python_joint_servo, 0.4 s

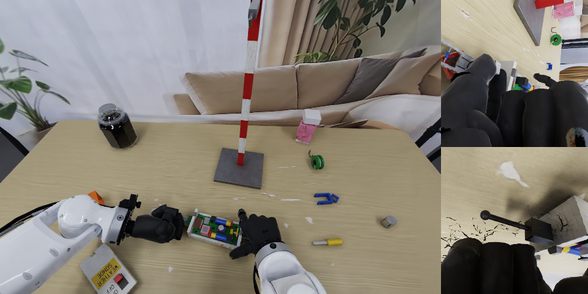R joints -109 -76 63 -108 -90 17 22, 358 -84 27, 13 49 -86, -96 27 1, 85, tips -27 -86 212, -11 -204 208, -4 -128 129, 4 -129 100, 23 -132 101. L joints 73 -48 -49 -77 156 7 65, 411 126 45, 66 -23 -72, -30 -95 3, 6, tips -4 155 187, 2 156 177, -21 139 96, -6 135 87, 10 128 81. Camera 161 -12 621, 68 1 -74, 0 -100 -1
right.servo_j([-1.900, -1.329, 1.107, -1.889, -1.567, 0.301, 0.391])
right.gripper.move(0.085)
right.move_thumb(-0.027, -0.086, 0.212)
right.move_index(-0.011, -0.204, 0.208)
right.move_middle(-0.004, -0.128, 0.129)
right.move_ring(0.004, -0.129, 0.100)
right.move_little(0.023, -0.132, 0.101)
left.servo_j([1.267, -0.842, -0.862, -1.345, 2.731, 0.121, 1.137])
left.gripper.move(0.006)
left.move_thumb(-0.004, 0.155, 0.187)
left.move_index(0.002, 0.156, 0.177)
left.move_middle(-0.021, 0.139, 0.096)
left.move_ring(-0.006, 0.135, 0.087)
left.move_little(0.010, 0.128, 0.081)

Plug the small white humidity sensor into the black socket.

right.servo_j([-1.935, -1.284, 1.143, -1.983, -1.548, 0.286, 0.443])
right.gripper.move(0.088)
left.servo_j([1.267, -0.841, -0.858, -1.346, 2.734, 0.113, 1.137])
left.gripper.move(0.000)
left.move_index(0.002, 0.157, 0.177)
